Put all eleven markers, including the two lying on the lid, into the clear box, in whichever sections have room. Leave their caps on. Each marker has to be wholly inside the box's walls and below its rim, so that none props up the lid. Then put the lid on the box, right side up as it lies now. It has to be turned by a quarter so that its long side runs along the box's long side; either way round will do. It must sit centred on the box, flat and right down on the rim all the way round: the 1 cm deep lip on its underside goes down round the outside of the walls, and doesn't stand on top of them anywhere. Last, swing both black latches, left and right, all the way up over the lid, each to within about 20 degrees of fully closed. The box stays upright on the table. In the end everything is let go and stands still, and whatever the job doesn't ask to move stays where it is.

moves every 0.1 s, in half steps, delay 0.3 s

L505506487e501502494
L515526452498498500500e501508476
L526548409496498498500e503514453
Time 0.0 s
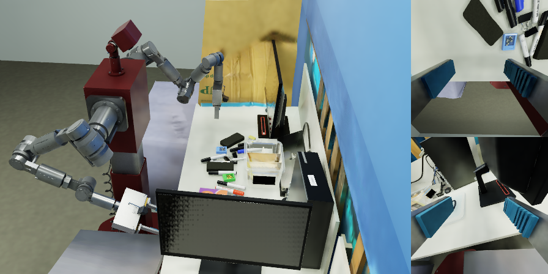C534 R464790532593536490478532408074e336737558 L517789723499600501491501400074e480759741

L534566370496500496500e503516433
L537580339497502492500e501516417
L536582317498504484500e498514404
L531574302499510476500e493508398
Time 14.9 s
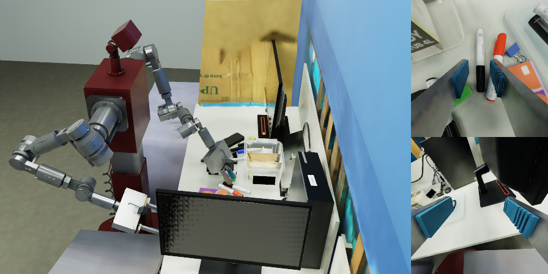C534 R464790532593536490478532408074e336737558 L532820627549584476455500411030e468770702

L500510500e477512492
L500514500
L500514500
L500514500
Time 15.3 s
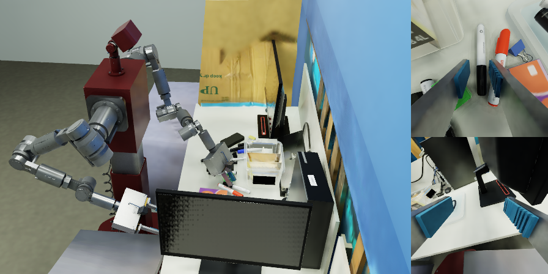C534 R464790532593536490478532408074e336737558 L532823627549584476455500411028e466771701

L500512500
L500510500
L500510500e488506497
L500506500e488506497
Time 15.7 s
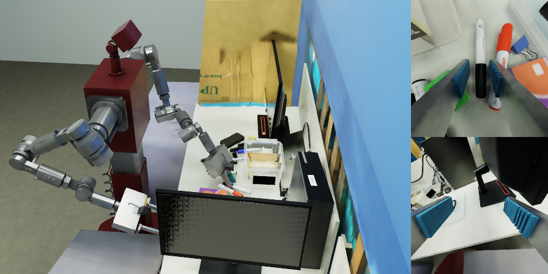C534 R464790532593536490478532408074e336737558 L532826627549584476454501411028e464772701

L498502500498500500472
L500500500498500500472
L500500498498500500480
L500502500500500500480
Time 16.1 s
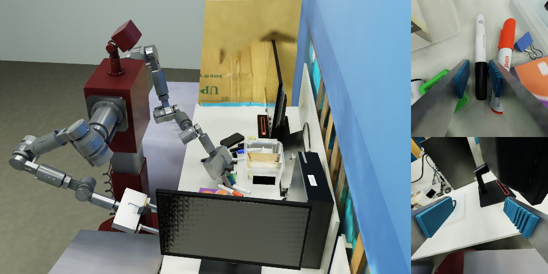C534 R464790532593536490478532408074e336737558 L532827626549584475455500411021e463773701

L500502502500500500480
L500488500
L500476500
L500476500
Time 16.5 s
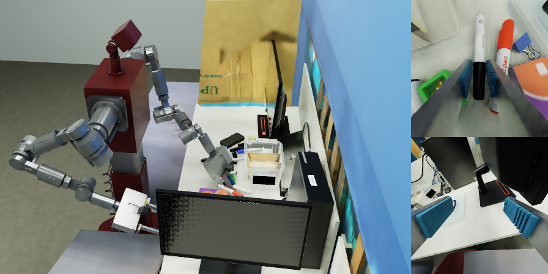C534 R464790532593536490478532408074e336737558 L532827626549584475455499411021e463773701

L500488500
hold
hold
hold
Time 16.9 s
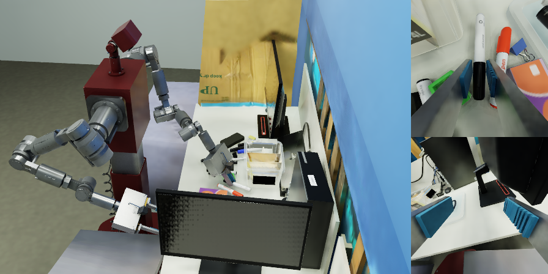C534 R464790532593536490478532408074e336737558 L532823627549584475455500411021e464773701

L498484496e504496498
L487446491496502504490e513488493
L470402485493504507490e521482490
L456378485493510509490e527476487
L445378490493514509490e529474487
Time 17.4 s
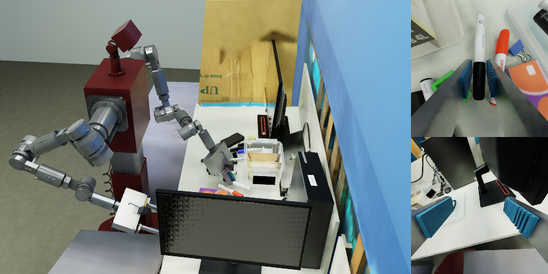C534 R464790532593536490478532408074e336737558 L531818626547584474454498411020e465771700

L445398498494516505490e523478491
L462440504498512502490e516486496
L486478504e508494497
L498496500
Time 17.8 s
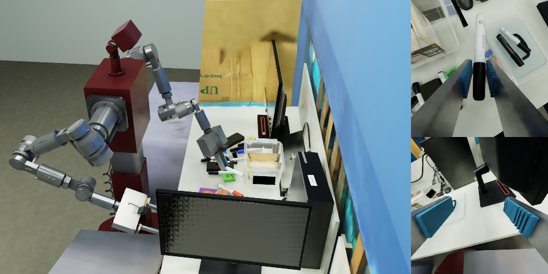C534 R464790532593536490478532408074e336737558 L519793624540585465446491416020e470767698

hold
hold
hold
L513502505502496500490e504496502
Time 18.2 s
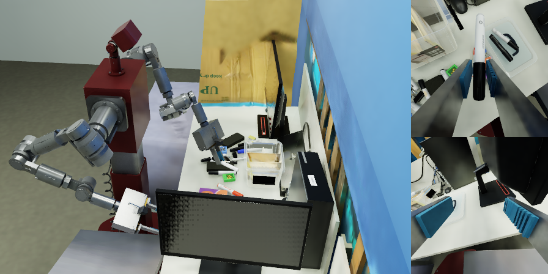C534 R464790532593536490478532408074e336737558 L519791624539585465446491417020e472765698

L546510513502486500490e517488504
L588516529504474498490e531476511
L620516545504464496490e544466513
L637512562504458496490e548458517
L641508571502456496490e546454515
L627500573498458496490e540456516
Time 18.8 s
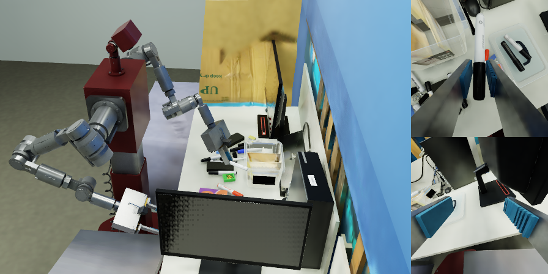C534 R464790532593536490478532408074e336737558 L534794630545585474460493408020e477761699

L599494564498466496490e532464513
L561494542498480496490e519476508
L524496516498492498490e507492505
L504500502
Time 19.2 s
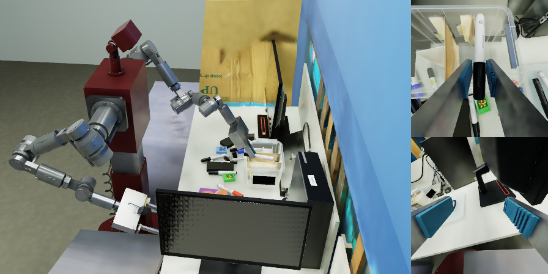C534 R464790532593536490478532408074e336737558 L560795645553584489490493401020e484754702

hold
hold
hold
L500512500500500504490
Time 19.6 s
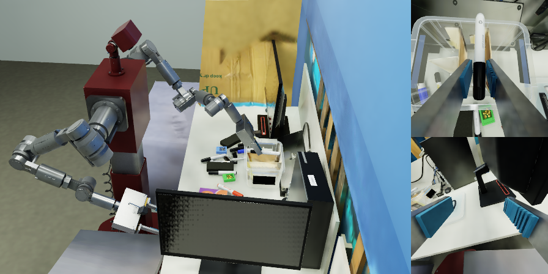C534 R464790532593536490478532408074e336737558 L563794647554583490493493400020e486751703

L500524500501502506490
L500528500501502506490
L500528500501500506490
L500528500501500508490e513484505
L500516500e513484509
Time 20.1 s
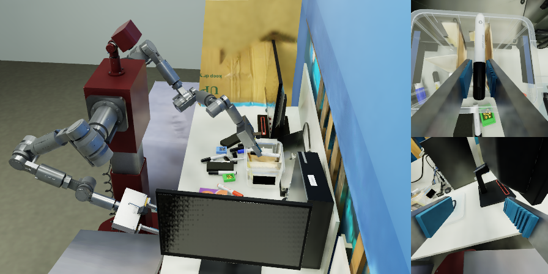C534 R464790532593536490478532408074e336737558 L564799647551586491493493400020e487750703

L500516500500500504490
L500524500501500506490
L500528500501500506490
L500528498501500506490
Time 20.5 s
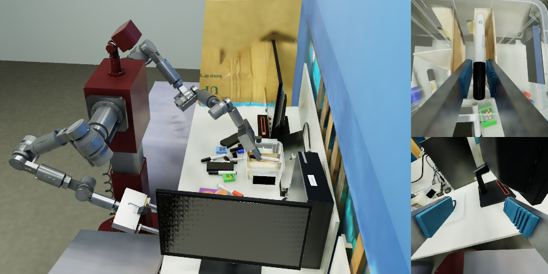C534 R464790532593536490478532408074e336737558 L564804647547588491493493400020e488749703

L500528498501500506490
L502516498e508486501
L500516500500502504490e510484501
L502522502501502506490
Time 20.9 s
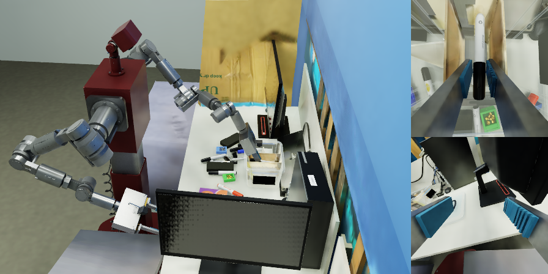C534 R464790532593536490478532408074e336737558 L563809647543590491494493400020e488747702

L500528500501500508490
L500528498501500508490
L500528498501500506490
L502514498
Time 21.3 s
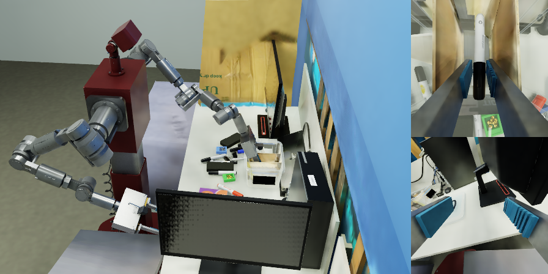C534 R464790532593536490478532408074e336737558 L564815647539592492493494400020e489745700

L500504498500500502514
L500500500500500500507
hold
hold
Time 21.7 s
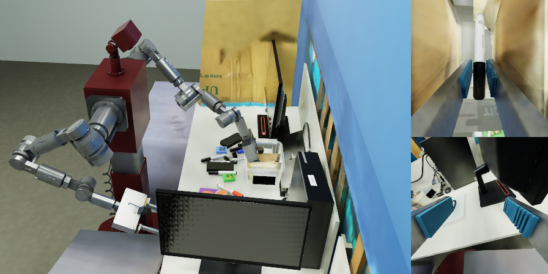C534 R464790532593536490478532408074e336737558 L564817647537593492494494400026e489743698

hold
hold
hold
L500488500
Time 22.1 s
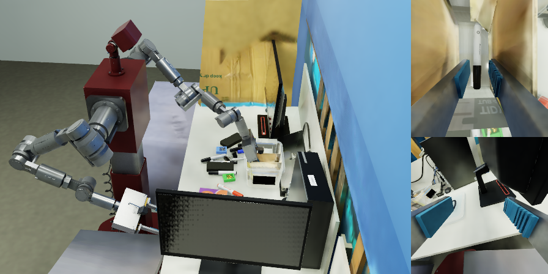C534 R464790532593536490478532408074e336737558 L563817646537593491493493400028e489743698

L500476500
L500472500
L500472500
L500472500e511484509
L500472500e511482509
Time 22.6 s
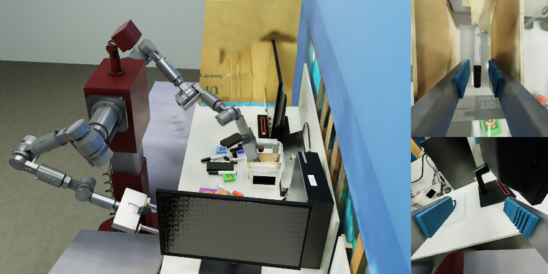C534 R464790532593536490478532408074e336737558 L563813646537592491493494400027e490742698

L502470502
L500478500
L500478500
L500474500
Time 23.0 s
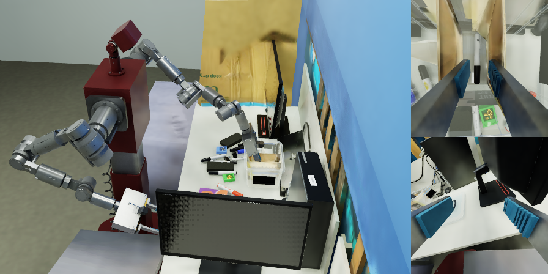C534 R464790532593536490478532408074e336737558 L564807646537592491493493400027e491740700

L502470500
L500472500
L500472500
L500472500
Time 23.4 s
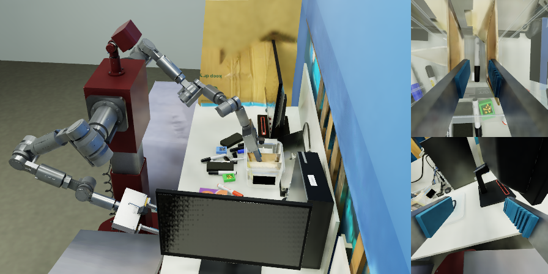C534 R464790532593536490478532408074e336737558 L564802646537592491493493400027e492738700

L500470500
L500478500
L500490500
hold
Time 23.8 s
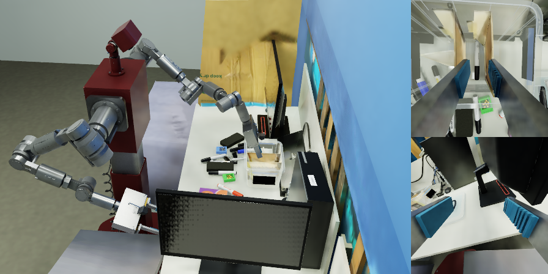C534 R464790532593536490478532408074e336737558 L563796646537592491493493400027e493736700

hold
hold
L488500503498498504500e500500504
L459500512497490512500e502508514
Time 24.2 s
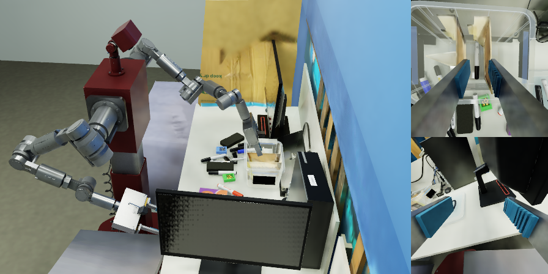C534 R464790532593536490478532408074e336737558 L563795646537592491493493400027e494736701

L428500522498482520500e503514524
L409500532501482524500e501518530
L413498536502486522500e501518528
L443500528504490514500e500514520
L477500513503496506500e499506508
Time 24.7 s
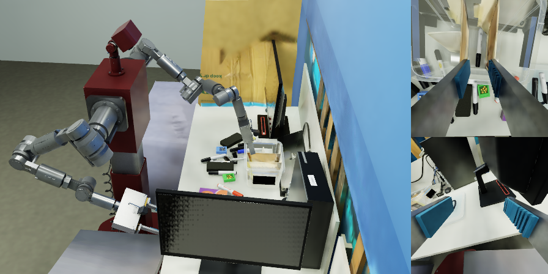C534 R464790532593536490478532408074e336737558 L550794650526596493505492400027e494737704

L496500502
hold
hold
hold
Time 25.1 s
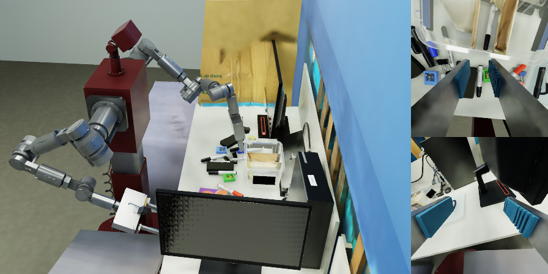C534 R464790532593536490478532408074e336737558 L543794654520598496510494401027e494740707

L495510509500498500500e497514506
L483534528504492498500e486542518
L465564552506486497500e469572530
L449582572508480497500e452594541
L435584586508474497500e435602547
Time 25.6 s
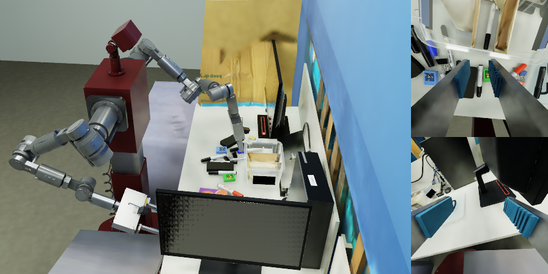C534 R464790532593536490478532408074e336737558 L541797656521598497513494401027e491745709

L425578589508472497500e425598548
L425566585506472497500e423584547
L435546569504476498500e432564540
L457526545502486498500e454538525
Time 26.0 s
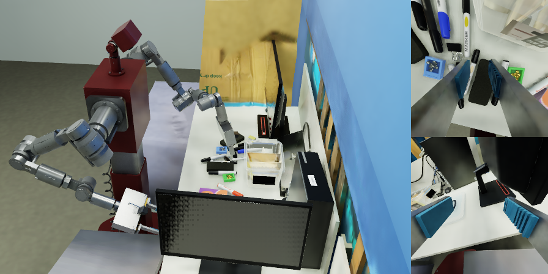C534 R464790532593536490478532408074e336737558 L529813673523597506530499405027e481762717

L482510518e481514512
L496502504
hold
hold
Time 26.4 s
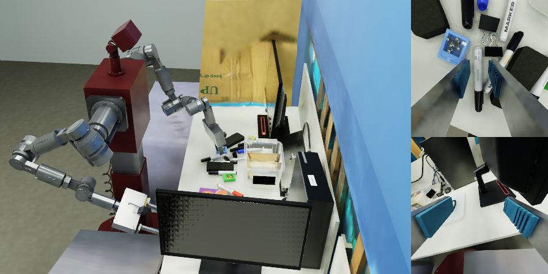C534 R464790532593536490478532408074e336737558 L519820683524597510540500408027e471772723

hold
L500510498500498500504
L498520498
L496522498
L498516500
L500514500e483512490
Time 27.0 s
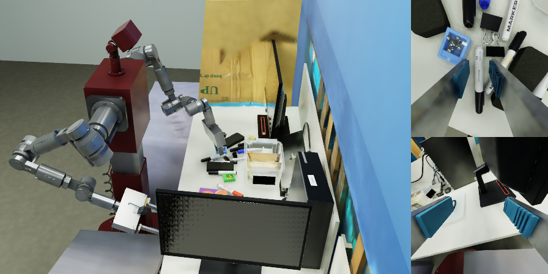C534 R464790532593536490478532408074e336737558 L519822682524597510541500409031e470773724

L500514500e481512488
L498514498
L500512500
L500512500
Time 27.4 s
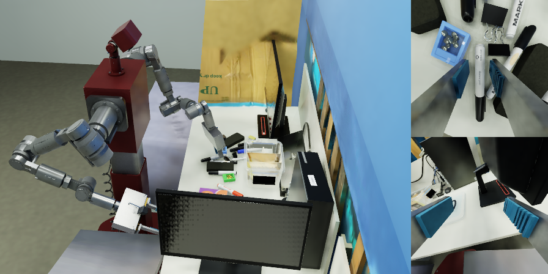C534 R464790532593536490478532408074e336737558 L519825683524597511541500409031e467774723

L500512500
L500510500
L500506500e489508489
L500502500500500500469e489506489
